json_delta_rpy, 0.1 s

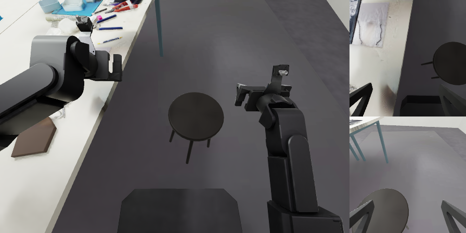R 552 -231 44, 93 0 -37, 0 -100 0, 99. L 556 234 103, 57 1 -82, 0 -100 -1, 99. Base. Camera 217 25 431, 50 0 -86, 0 -100 0

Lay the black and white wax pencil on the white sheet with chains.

{"base": {"forward": 4.8, "left": 1.4, "turn_left": -0.3}}
